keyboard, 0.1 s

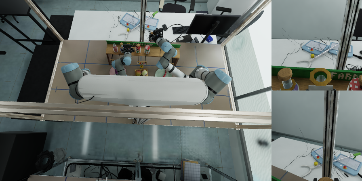R 152 996 891, -32 43 84, 93 0 36, 32. L -92 1147 841, -1 50 87, 100 0 1, 39. Camera 1540, -1 96 29, 100 1 0

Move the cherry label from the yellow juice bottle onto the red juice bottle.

R> x14 L> r4 s4 x13
